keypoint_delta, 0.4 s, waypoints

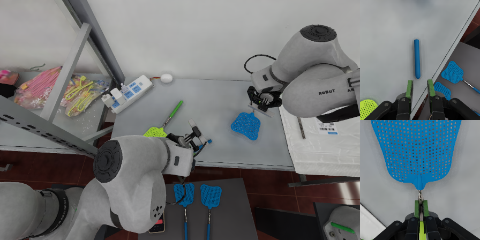R 297 605 339, -1 100 2, -86 -2 52, 9. L 15 572 142, 43 87 26, 52 0 -85, 27. Camera 654, -3 91 42, 100 3 0

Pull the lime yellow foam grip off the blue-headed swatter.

R505492492478500492525501503 L500500500497500504502500496
